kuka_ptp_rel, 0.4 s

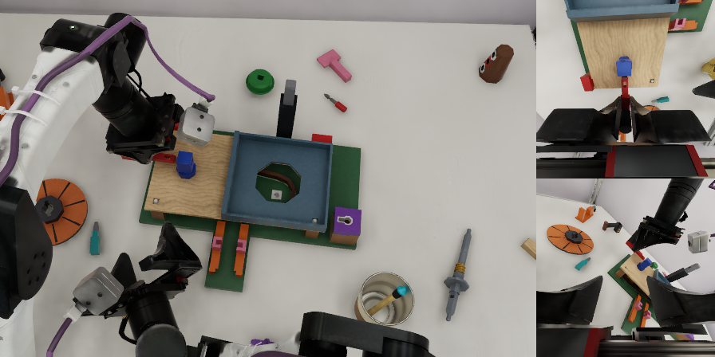R joints 78 130 68 65 55 -38, 254 166 103, 92 39 1, 31 -75 58, 89. L joints -14 122 113 -77 22 83, 405 172 107, -5 -37 -93, -99 14 -1, 18. Camera -12 22 863, 44 -4 -90, -1 -100 4

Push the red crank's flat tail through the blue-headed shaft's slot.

R: GRIP(91.0)
L: PTP_REL {A1 -0.74, A2 0.78, A3 1.37, A4 -0.50, A5 0.43, A6 -0.66}
L: GRIP(0.0)
